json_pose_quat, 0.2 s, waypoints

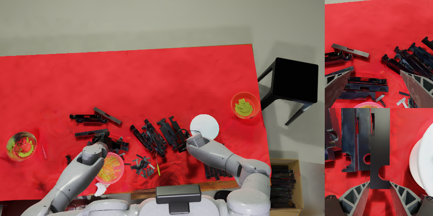R 345 -102 63, 22 10 -97, 41 -91 0, 29. L 375 281 223, 58 -19 -79, -27 -96 4, 83. Camera 49 30 1524, 34 0 -94, -6 -100 -1
{"right": {"position": [0.345, -0.102, 0.063], "rotation": [0.027, -0.970, -0.209, -0.120], "gripper": 0.029}, "left": {"position": [0.375, 0.281, 0.223], "rotation": [0.062, 0.938, -0.123, 0.317], "gripper": 0.083}}

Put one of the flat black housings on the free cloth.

{"right": {"position": [0.342, -0.105, 0.076], "rotation": [0.026, -0.971, -0.207, -0.120], "gripper": 0.000}}
